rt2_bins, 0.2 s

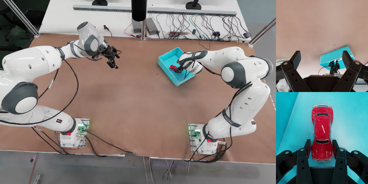R 571 -349 38, 20 30 -93, 81 -59 -2, 47. L 436 173 303, -1 -44 -90, 100 -1 0, 88. Camera -153 9 1127, 40 1 -92, 4 -100 1

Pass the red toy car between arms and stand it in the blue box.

0 128 128 128 128 128 128 238 128 127 128 128 128 128 0
